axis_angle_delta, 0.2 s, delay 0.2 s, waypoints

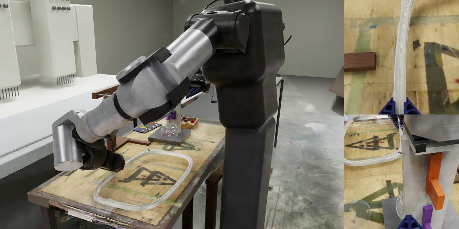R 272 -159 171, 1 95 -31, 100 -1 1, 0. L 265 314 32, 10 -81 -58, -99 -11 -1, 9. Camera -344 993 497, 49 -82 -30, -86 -52 0

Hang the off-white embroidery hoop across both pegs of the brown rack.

right position: 0.0 0.0 0.0; rotation: -0.99 0.06 0.13 0.1
left position: -0.2 -0.2 1.5; rotation: -0.33 0.66 -0.67 0.8; gripper: 0.0
